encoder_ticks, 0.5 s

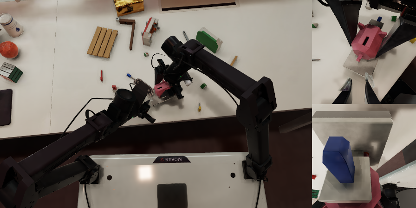R joints 38 121 102 -62 -29 106, 300 35 94, -21 46 -86, -91 -41 0, 48. L joints -41 64 34 -10 -2 2, 253 89 112, 55 -49 -68, -66 -75 0, 19. Camera -36 55 902, 33 0 -95, -3 -100 -1
2479,3425,3212,1342,1719,3249,48,1580,2777,2432,1931,2030,2067,19

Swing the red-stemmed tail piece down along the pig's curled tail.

2487,3420,3167,1405,1739,3310,5,1580,2777,2432,1931,2030,2067,20
